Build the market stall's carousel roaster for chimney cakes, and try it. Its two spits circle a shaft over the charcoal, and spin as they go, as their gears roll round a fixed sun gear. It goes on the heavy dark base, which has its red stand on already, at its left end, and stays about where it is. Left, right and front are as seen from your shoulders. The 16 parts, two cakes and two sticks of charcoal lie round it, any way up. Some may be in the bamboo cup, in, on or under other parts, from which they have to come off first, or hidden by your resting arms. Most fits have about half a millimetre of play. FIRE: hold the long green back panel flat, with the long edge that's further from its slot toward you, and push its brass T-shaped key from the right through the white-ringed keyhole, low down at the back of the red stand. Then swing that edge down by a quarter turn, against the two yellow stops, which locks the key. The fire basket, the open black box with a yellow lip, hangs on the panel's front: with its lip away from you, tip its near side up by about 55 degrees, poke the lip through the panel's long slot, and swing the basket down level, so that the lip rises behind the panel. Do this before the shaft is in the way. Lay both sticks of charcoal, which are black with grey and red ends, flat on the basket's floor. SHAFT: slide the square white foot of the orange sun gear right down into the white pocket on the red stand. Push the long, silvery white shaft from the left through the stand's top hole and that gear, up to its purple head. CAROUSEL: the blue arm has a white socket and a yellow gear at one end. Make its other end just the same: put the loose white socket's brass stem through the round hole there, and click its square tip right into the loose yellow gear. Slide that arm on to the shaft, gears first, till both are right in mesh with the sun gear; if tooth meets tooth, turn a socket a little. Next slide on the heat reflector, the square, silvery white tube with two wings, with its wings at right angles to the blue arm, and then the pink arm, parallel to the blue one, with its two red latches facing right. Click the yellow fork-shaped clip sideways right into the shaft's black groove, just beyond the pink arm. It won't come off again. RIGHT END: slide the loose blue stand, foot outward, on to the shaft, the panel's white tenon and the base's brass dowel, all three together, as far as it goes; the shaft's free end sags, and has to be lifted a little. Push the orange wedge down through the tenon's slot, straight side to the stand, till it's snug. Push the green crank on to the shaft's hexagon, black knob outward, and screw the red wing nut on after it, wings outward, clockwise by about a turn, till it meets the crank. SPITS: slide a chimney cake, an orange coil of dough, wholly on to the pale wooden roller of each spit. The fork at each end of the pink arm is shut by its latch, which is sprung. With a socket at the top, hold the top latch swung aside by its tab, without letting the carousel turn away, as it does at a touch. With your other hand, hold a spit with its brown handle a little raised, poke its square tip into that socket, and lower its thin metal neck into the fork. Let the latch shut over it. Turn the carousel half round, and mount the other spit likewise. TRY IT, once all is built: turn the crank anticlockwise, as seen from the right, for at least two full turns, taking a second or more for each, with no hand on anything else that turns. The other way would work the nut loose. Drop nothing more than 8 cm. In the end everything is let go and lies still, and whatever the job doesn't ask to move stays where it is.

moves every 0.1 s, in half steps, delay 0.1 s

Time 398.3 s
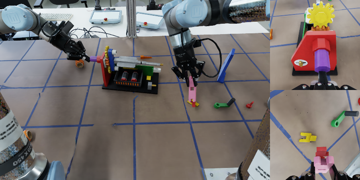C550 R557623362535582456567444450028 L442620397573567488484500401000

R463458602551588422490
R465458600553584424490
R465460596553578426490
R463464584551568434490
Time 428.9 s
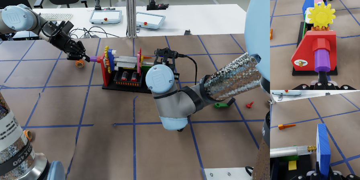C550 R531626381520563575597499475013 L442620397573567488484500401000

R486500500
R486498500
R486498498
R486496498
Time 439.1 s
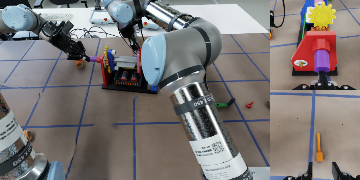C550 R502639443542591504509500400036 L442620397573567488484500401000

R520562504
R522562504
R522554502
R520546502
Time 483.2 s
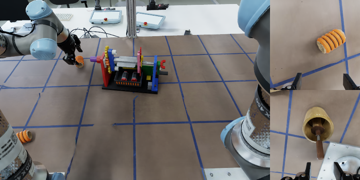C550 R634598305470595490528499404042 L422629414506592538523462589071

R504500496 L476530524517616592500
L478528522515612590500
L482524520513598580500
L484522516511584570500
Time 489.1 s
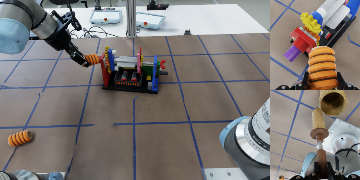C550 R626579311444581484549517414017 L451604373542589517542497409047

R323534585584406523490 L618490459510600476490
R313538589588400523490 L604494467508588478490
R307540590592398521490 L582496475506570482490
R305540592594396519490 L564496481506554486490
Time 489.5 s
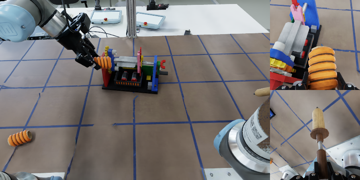C550 R608583320442581489571544445017 L463603369553585501505498400047

R303540592594398517490 L542498486504536490490
R303540592596398517490 L526498492502522494490
R303540590596398515490 L514498496502512498490
R303540590598398513490 L508500498
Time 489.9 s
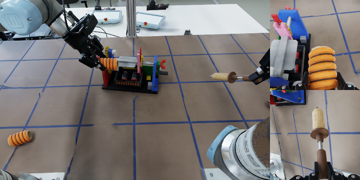C550 R581589333439579496579561506017 L469603367557582493487500401047

R303540590600398511490 L504500498
R301538590600400509490
R305538588598402507490
R309538587598406505490
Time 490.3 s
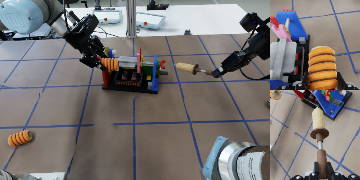C550 R558594344436577502562550561017 L470603367557582492485501401047

R323534579590414503490
R337530573582420503490
R364526561570434503490
R386520551558444502490
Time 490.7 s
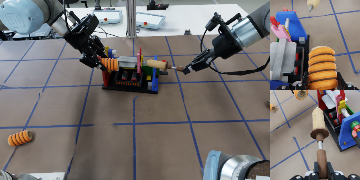C550 R540598353434575506537525589017 L470603367557582492485501401047

R412516539544458502490
R432512529534468500490
R456508520524478500490
R472504512514486500490
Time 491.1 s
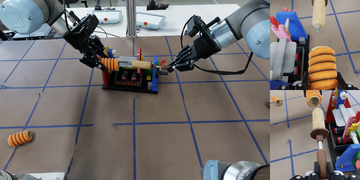C550 R528600359432573509517504598017 L470603367557582492485501401047

R486502506508492500490
R492500504
R496500502
hold
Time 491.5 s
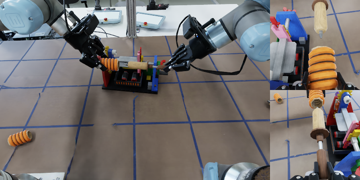C550 R526601359432573509514501599017 L470603367557582492486501401047

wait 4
L512494498
L522488496500502502490
L540488492
L554488492
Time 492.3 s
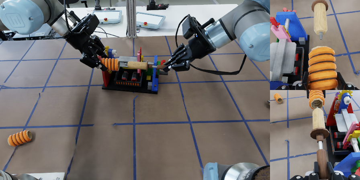C550 R525600359432573509514501599017 L471602367557582492486501401047

L560492492
L562494492
L562498492
L564500493
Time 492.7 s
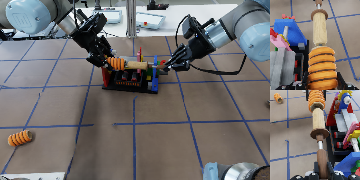C550 R526600359432573509514501599017 L478601365556583492485501401047

L574500491
L584502489
L586502489
L586502489
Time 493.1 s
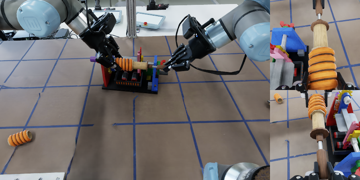C550 R526600359432573509514501599017 L487601364556583492485501401047

L574502491
L562500492
L542500494
L528500496
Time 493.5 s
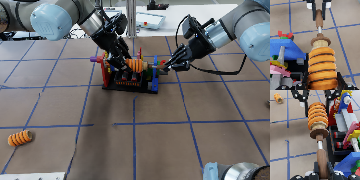C550 R526600359432573509514501599017 L494601363556583492485501401047

L516500498
L510500498
L506500500
L504500500
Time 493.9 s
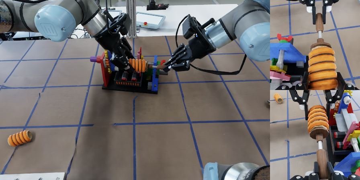C550 R526600359432573509514501599017 L497601363556583492485501401047

hold
hold
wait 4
L500500500502500500516
L500500500502500500516
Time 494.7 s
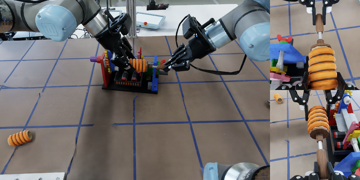C550 R526600359432573509514501599017 L497601363556583492485501401047

L500500500502500500516
L498500498500500502516
L498500498500500502515
hold
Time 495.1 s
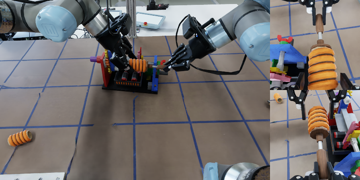C550 R526600359432573509514501599017 L497601363556583492485501401063

L490484500
L482466502
L470442508
L462426514
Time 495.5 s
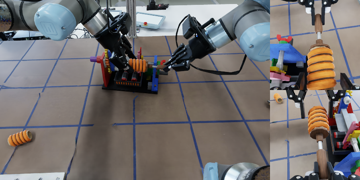C550 R526600359432573509514501599017 L496600363555583492485501401063

L470432534500500498466
L480442552500500498466
L501464588498498496466
L519482620498498494490
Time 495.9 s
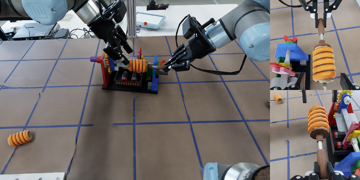C550 R526600359432573509514501599017 L493592366555583492485501401056

L529494634496498494480
L535502640496498494495
L531504618496498494500
L525506594
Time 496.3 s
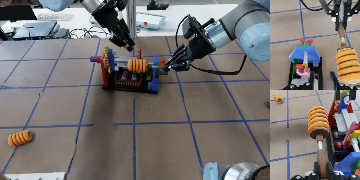C550 R526600359432573509514501599017 L496590381557582492485500401029

L520504562
L512504538
L508504522
L504502512
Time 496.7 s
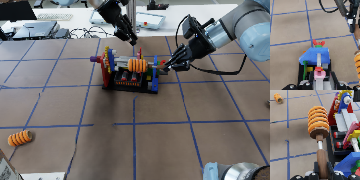C550 R526600359432573509514501599017 L498590389558581492486500401029

L502502506
hold
hold
hold
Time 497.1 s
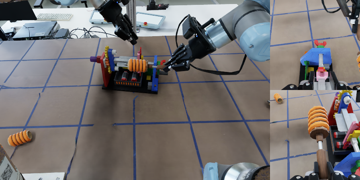C550 R526600359432573509514501599017 L499590391559581491486500401029

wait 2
L506510498
L512522498
L520534496
L526542496
L528544496
